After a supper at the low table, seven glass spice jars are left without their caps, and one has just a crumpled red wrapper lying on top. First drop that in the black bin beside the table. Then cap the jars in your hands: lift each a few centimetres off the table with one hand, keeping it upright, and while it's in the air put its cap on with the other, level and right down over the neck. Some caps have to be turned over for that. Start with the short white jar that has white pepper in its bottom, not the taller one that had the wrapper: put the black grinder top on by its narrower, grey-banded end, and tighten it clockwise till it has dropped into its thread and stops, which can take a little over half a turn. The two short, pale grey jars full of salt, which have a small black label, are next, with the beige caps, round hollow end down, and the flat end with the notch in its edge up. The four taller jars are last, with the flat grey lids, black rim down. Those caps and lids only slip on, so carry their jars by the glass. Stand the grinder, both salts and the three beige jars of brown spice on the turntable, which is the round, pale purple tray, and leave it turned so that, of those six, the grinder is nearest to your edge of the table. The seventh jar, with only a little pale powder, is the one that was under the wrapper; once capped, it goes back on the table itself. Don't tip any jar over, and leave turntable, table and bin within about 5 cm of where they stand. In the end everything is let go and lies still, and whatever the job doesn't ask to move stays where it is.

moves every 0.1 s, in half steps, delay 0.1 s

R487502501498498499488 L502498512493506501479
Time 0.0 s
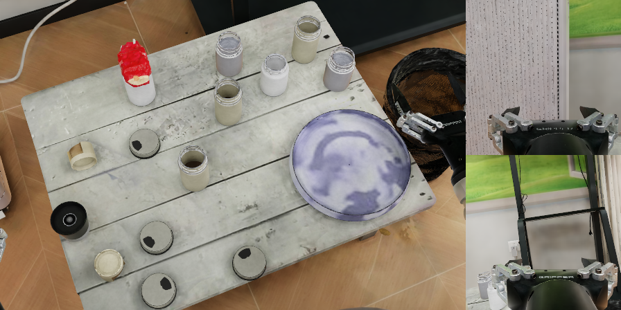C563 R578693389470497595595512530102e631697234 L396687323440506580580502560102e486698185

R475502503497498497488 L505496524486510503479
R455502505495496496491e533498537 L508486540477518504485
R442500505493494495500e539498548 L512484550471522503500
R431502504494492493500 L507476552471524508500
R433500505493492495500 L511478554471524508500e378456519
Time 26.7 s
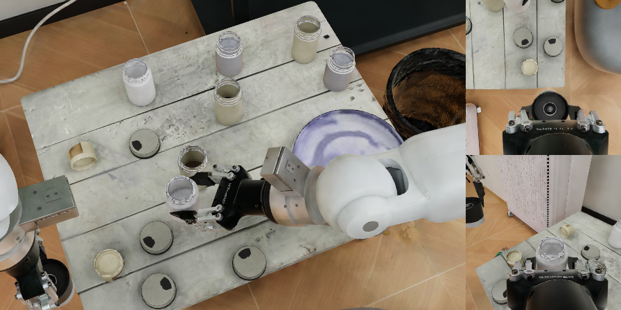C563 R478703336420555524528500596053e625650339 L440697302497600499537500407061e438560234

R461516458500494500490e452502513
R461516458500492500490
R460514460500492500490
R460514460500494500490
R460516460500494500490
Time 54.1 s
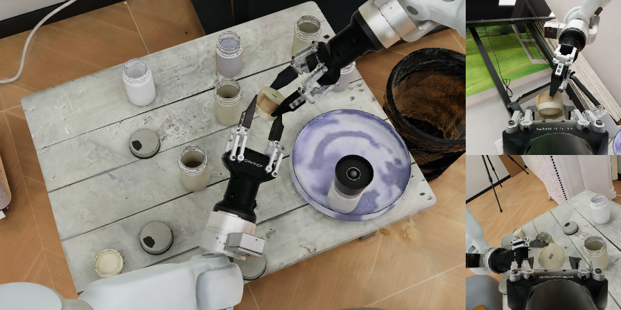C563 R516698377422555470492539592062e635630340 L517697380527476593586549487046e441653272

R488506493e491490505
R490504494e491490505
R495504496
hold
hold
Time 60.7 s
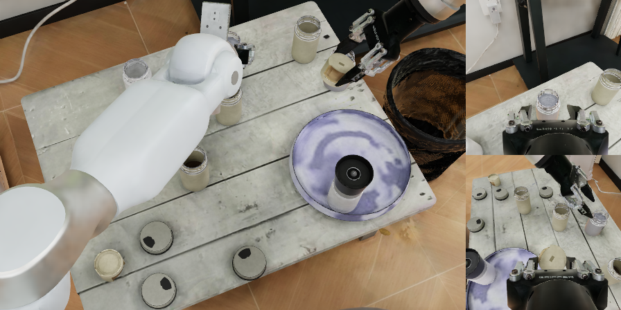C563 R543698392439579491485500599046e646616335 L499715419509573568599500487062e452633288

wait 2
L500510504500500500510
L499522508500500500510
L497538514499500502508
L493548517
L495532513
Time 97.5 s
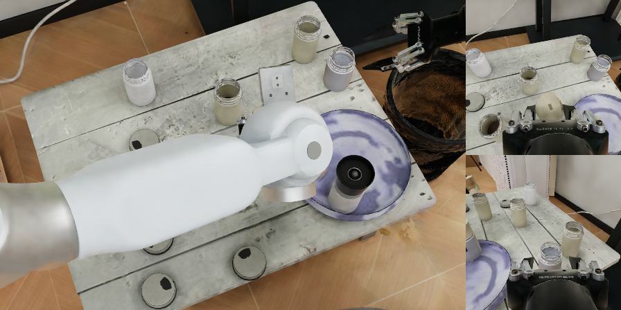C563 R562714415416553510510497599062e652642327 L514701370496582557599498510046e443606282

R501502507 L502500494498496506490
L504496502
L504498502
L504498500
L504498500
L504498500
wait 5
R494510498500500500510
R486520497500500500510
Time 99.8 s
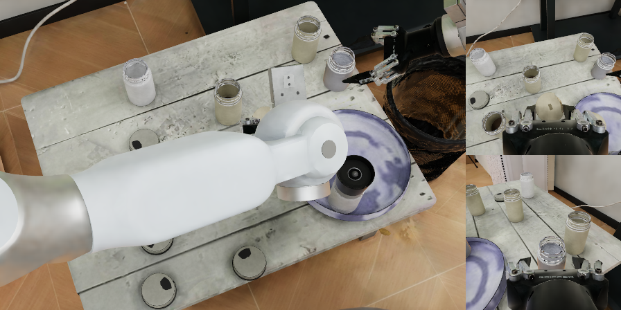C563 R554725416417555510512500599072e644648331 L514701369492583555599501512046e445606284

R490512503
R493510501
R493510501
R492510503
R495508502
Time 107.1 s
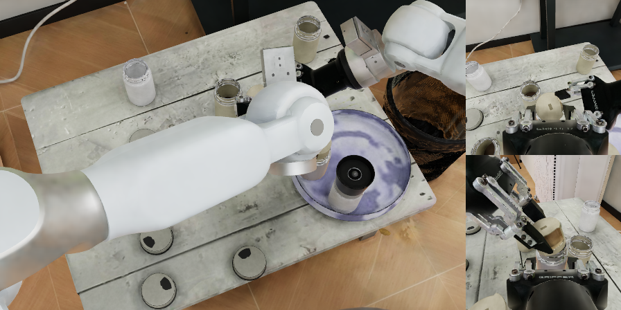C563 R510715382417555488485500599053e637650334 L512705383492580559599501512046e447615287

L499504508
L498504510
R497500497 L497502507494500500490e503516503
R497498497 L495502507486498498490e507516505
R497498497 L495502507480498496490
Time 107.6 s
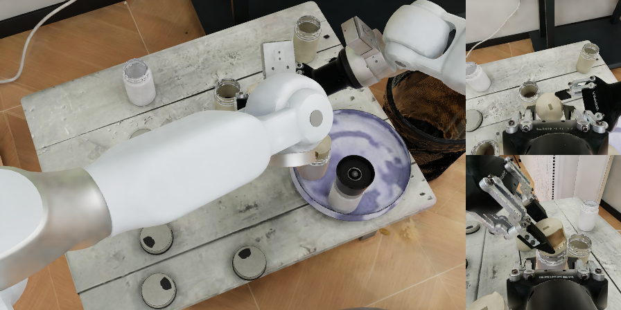C563 R510715382418555488486500599053e637650334 L512705384492582556599502511046e448616287

L496498509477498497490
L496496509477498497490
L497494512479498498490
L497496512482498497490
L498498510484500496490e519514512
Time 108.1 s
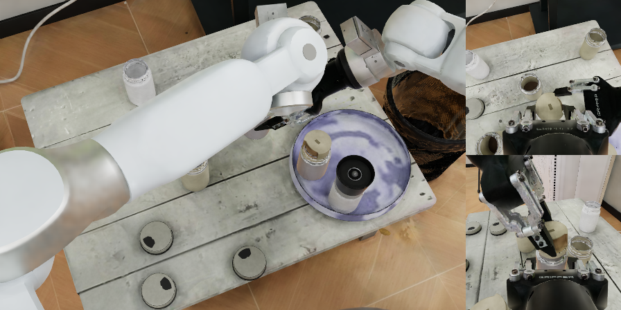C563 R510715382417555488485500599053e637650334 L512707383494593536599502512046e453616291

L498502506488500497490e512520507
R501504498 L499508502493498497490
R501504498 L501512498
L500514494
L500512494
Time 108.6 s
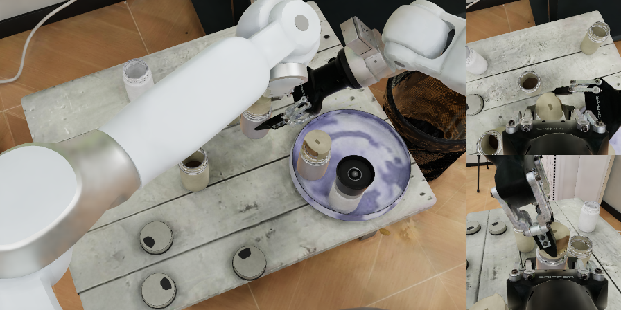C563 R510715382417555488485500599053e637650334 L512708383495595530599501512046e455618292

L500514496
L499514497
L499512497e498518499
L499508497e498514499
L501504498
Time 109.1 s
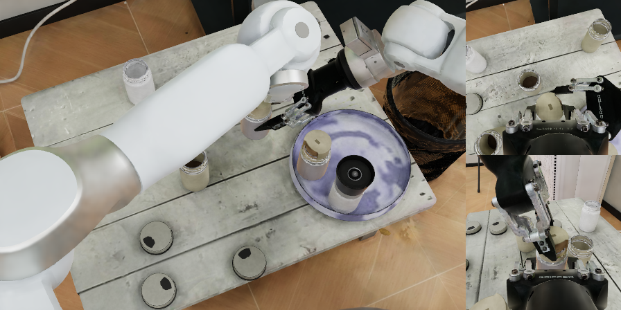C563 R510715382417555488485500599053e637650334 L512710383495595531599501512046e455619292

hold
hold
L498502499500500500517
L498502499500500500517
L500484494500500500515
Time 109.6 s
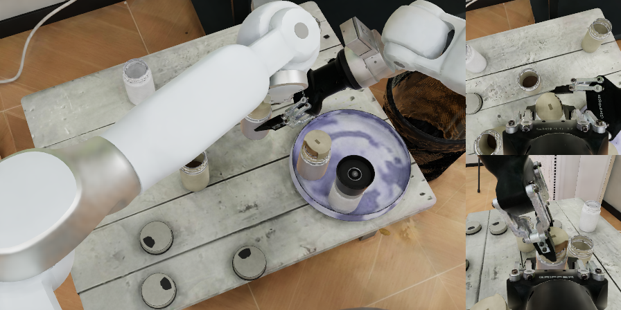C563 R510715382417555488485500599053e637650334 L512710383496595530599501512057e454619292

L501466487500500500505
L491450475502498501500
L481448462
L472472456502496501500
L468496457500494500500
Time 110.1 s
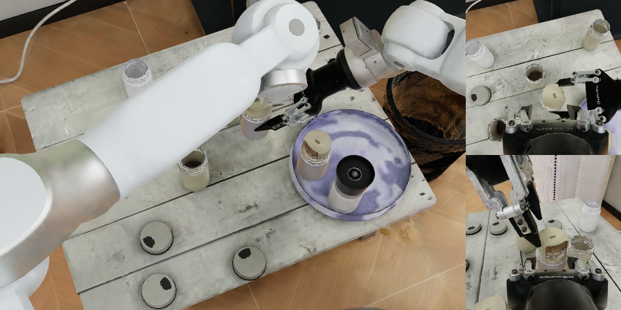C563 R510715382417555488485500599053e637650334 L509702377495595530599501514062e450616288

R522484500 L462510455500494500500
R543470500501498498490 L462512455500494500500
R561460503 L467512459499494502500
R563458504500498500490 L473510465
R565458500 L476510469500496500500
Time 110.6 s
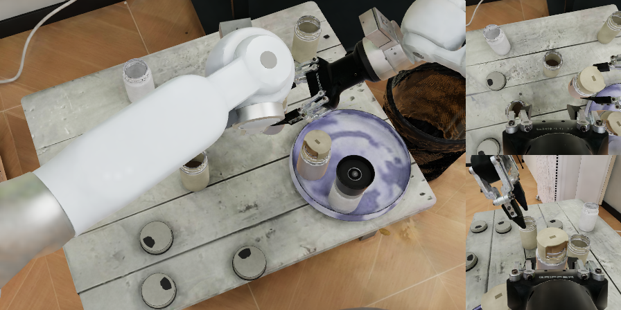C563 R520709381418555486484500599053e644646331 L501703366494595530598501519062e440616280

R540474501 L483506482
R543474500502498501490 L481508477
R554468496500494500490 L472508467501496503500
R550472503 L473508470
R539498505503496499490 L474510468500496500500
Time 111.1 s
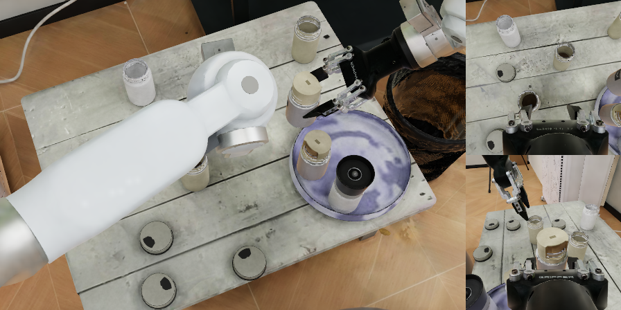C563 R530702381418555485481500598053e651642328 L496705360493595530598501522062e435616275

R536524497500492500490 L467512463500494500500
R539546501 L460516456500492500500
R538558502 L463514453500494500500
R533560498e502524490 L463516453500494500500
R533558498499498497490e499524491 L466520456500494500500
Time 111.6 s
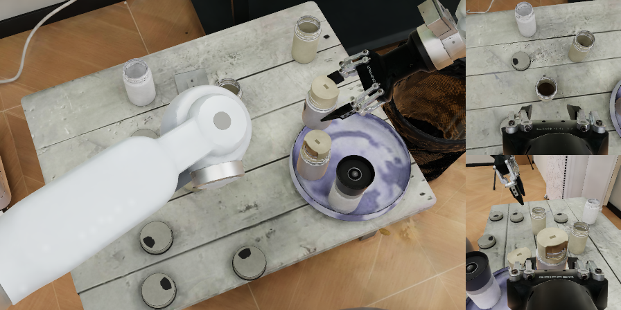C563 R538708381418555482478499597053e652643327 L487707351491595530596500527062e428618266

R522548498 L466526456499494502500
R515542500 L466528456499494502500
R509538499 L468530457500494500500
R507538499 L469532459
R503532497 L471536460500496500500
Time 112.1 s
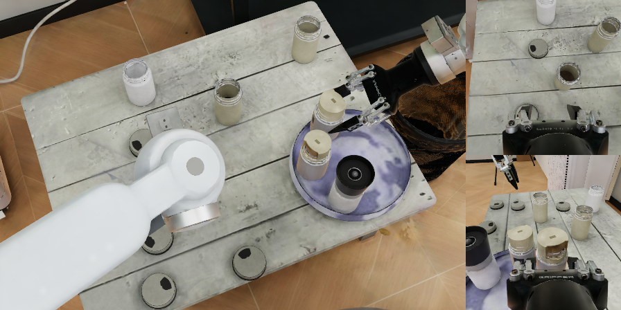C563 R542719381419555481477499597053e651647326 L478714340489595530595500532062e422620256

R503528499 L472536463500494500500
R503518499 L484524476
R504516500 L485520479
R505516498 L484520481500498500500
R503516497 L486520481
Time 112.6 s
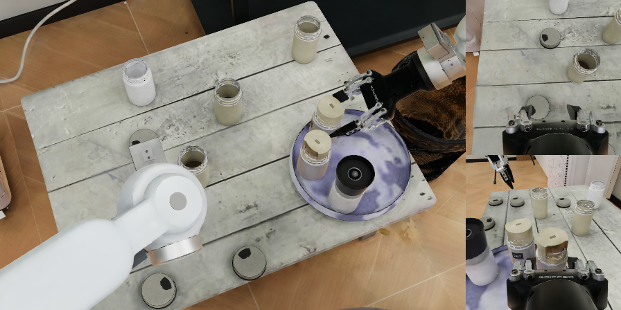C563 R542722381419555481477499597053e650648326 L474720334489595530594500534062e419622249

R503512497 L491516485500496500500
R503508499 L490514487
R504506500 L490514487
R503506497 L491510490
R503504497 L491510490
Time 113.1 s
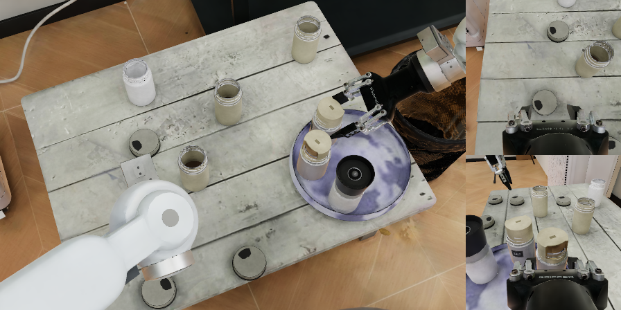C563 R542723381419555481477499597053e650649326 L471723331488595530593500536062e418624246

R503504499 L491510490499498502500
L493510491
L493508491
L494506493
L497504497
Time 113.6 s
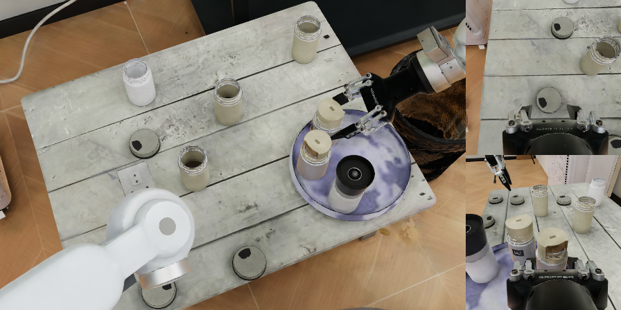C563 R542723381419555481477499597053e650649326 L469725329488595529593501537062e418624245

hold
hold
R500500500500500500514
R500500500500500500510
R516490504500500500509
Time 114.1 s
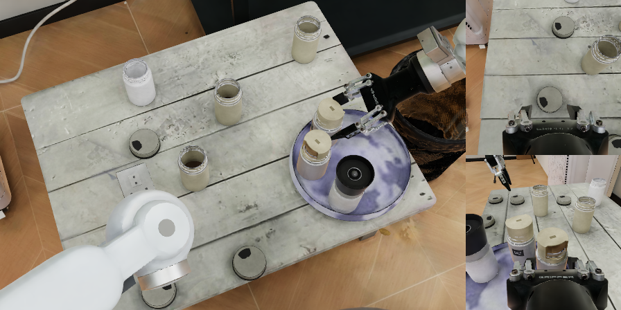C563 R542723381419555481477499597061e651648326 L469726329488595529593501537062e418624244

R530478506
R550458514
R560442516
R532422511
R501410503502504501500
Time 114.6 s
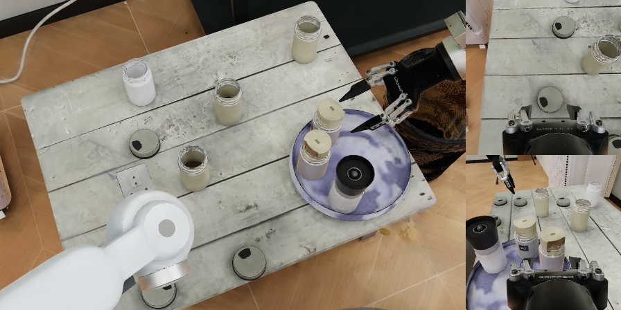C563 R552715383419556481477500597062e655644324 L469726329487595529593501537062e418624244

R464432488
R453464483
R443488477500500500500
R440494478
R439496475e487520506
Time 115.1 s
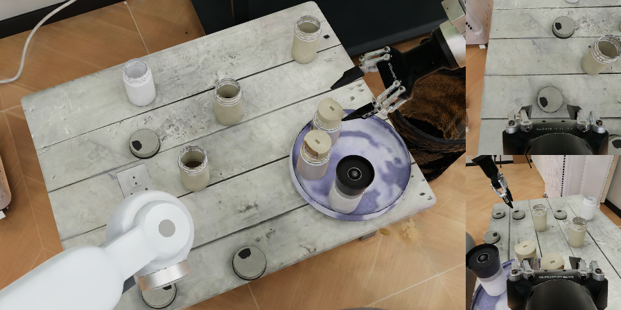C563 R543704381418555483480499598062e657641323 L469726329487595529593501537062e418624244

R441498476500500500500e485522505
R439496475
R441498474499502502500
R441498476
R441498474
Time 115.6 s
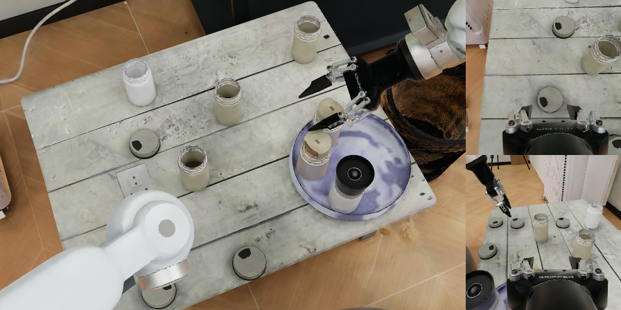C563 R529704376418555485481499598062e653645325 L469726329487595529593501537062e418624244

R439498475500500500500
R441500476
R441500474500500500500
R443504475
R441508474500502500500e472528506
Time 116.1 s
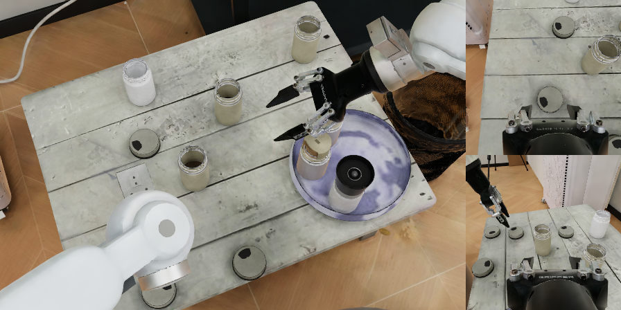C563 R515704371418555486483499598062e647649328 L469726329487595529593501537062e418624244

R441512474e470532505
R442512472
R446512478
R467508486
R473512487500502500500
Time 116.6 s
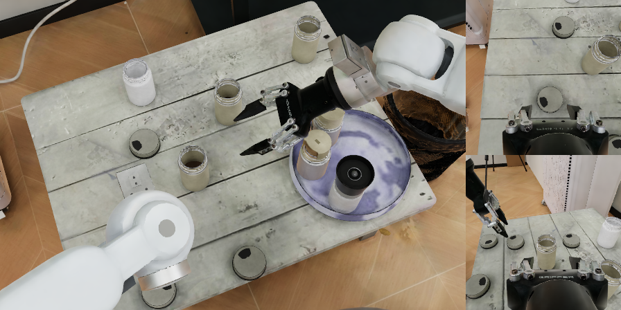C563 R502707366417555486483499599062e640654330 L469726329487595529593501537062e418624244

R474516489
R476512484
R479510487
R481510492
R484510491
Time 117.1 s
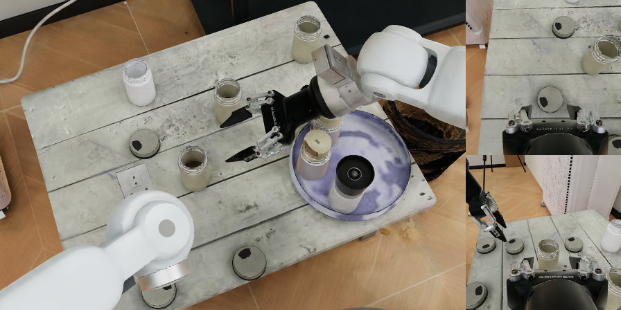C563 R497709364417555487484499599062e637657331 L469726329487595529593501537062e418624244

R487510495
R487510495
R490510494
R490508494498502499500
R489510495
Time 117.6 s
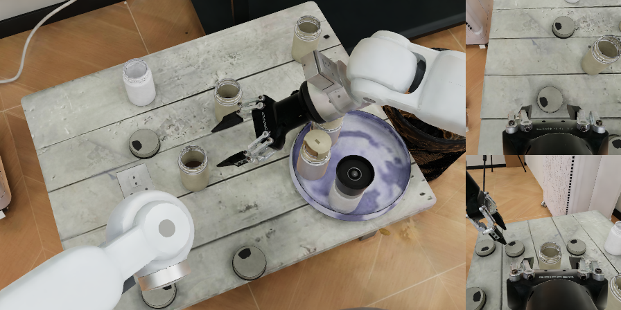C563 R493710363417555488485499599062e634658331 L469726329487595529593501537062e418624244

R491506494
R497504497e498492504
Re500490504
hold
hold
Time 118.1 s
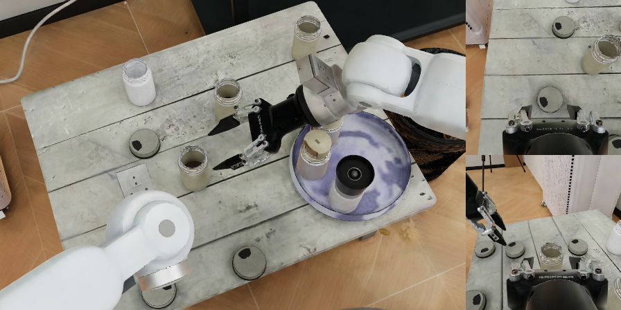C563 R492711362417555487485500599062e633658332 L469726329487595529593501537062e418624244

hold
hold
R494510500500500500508 L498510504500498500516
R487522499500500500508 L499520508500498500516
R479536498501500498506 L499530513498498499511
R477544497 L497534514
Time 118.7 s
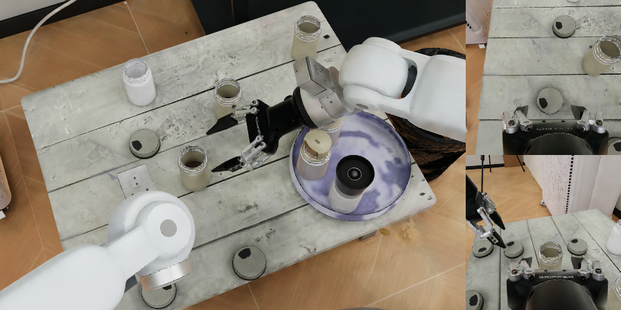C563 R490715363417555488486499599070e632659332 L469729330487595529593501538077e418626246

R484530496 L496524509
R486526497 L496522505
R483526500 L497520507
R484522496 L498516506
R489518495 L498514506
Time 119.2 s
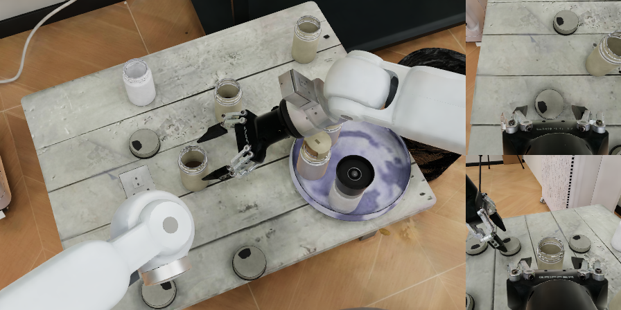C563 R487720362418555488485499599070e627661332 L469734332487595528593501538077e419628248

R488516497 L498514506
R488516497 L497514503
R488514497 L498512504
R488512497 L500512506e501514498
R491510496 L498510504e501514498
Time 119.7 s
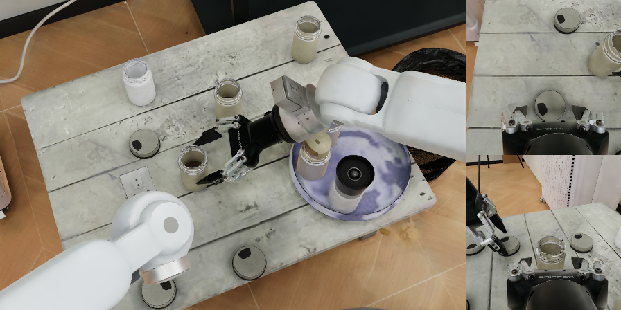C563 R484723362418555488485499599070e625663332 L468737333487595529592501538077e420629249

R491510496 L498510504
R490512498 L498508506
R493508497 L500506504
R498504499
hold
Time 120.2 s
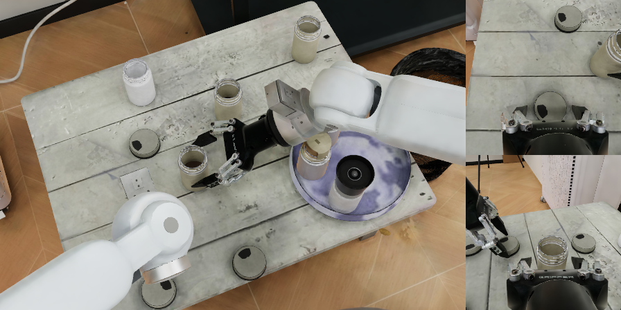C563 R482725361418555488485500599070e623664333 L468739333487595528592501538077e420631249

hold
hold
R500502500500500500460 L500500500500500500460
R498502499500500500460 L500500500500500500460
R498500499500500500460 L500498500500500500460
R500500500500500500460 L500498500500500500460
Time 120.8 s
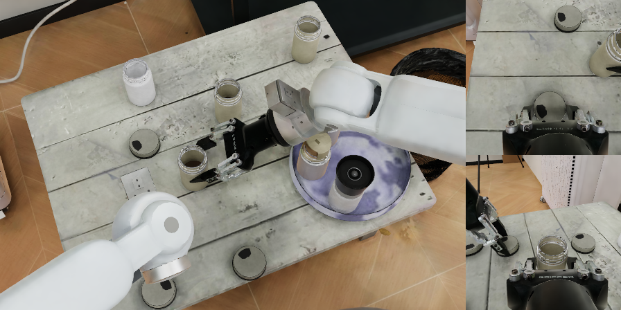C563 R482725361418555488485500599051e623664333 L468739334487595528592501538056e420631249

R500490500500500500460 L500486500500500500460
R500478500500500500460 L499474502500500500460
R508456497 L510450506504502500490
R512440496 L523436507506504500490
R521444496 L539432509508508501490
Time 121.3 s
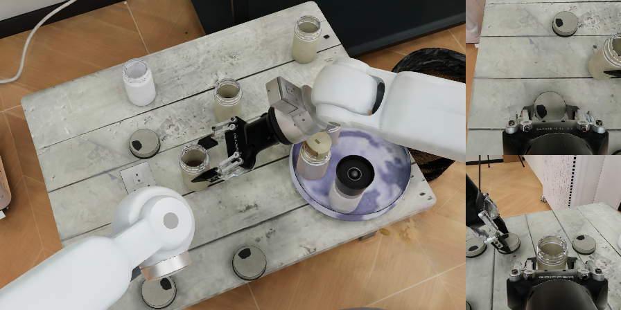C563 R484720360418556488485500599051e625662333 L470731334487595530593501537056e420629249

R527456492 L547436512510510502490
R528468490 L545446512510508502490e504496510
R520478493 L545448512512510503490e503496510
R513484494 L549446511514512502490
R510488497 L548448509512512503490
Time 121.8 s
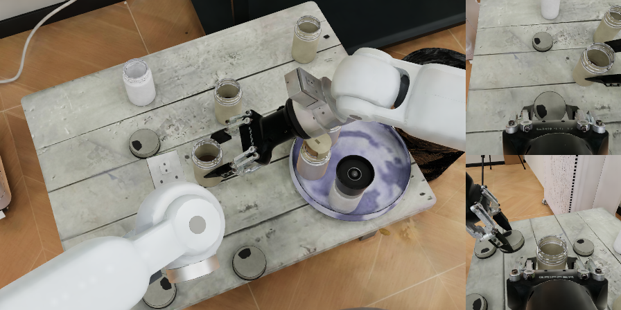C563 R489714358418556488485500599051e632659332 L481718337488591539596500529056e420626251

R507488499 L546446510512514503490
R507490499 L547446512514514503490
R507492499 L541450510514512503490
R504492500 L528470505508508501490
R502492501e504486506 L522474505506506500490
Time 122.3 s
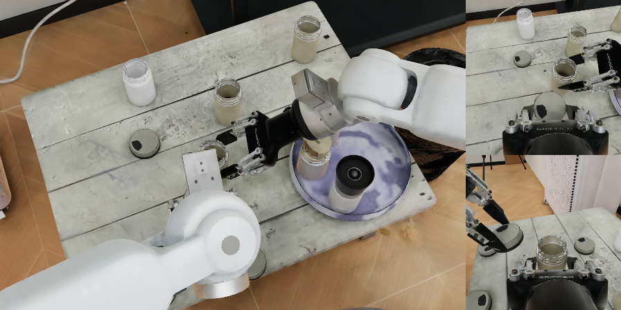C563 R491714358418556488485500599051e634658331 L490707339490587549598500519056e421623254

R502492501e504484506 L521474506506506500490
R502496501 L521472506508506501490e504474512
R503496499 L516478504506504502490e504472510
R500494500 L514484502504504502490
R500494500 L513486501504504502490
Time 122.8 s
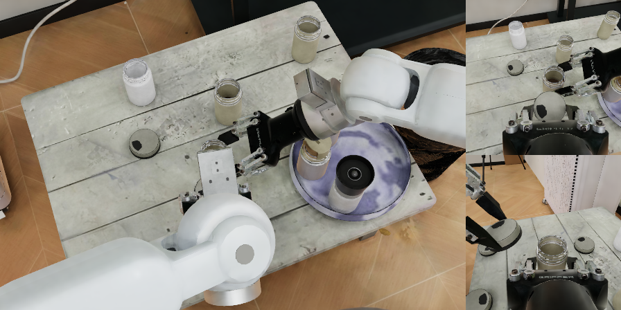C563 R492714358418556488485500599051e635657332 L494702340491584553599501515056e422620256

R500494500 L510486502
R501494498 L510486502504502500490
R501496498 L511486505504504500490e502478505
L508490501e504474506
L502494501
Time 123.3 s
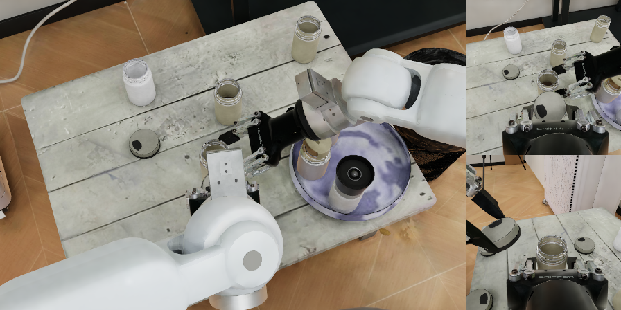C563 R492713357418556488485500599051e635656332 L497699341493583556599501512056e423617257

Re500490504
Re500490504
hold
hold
hold
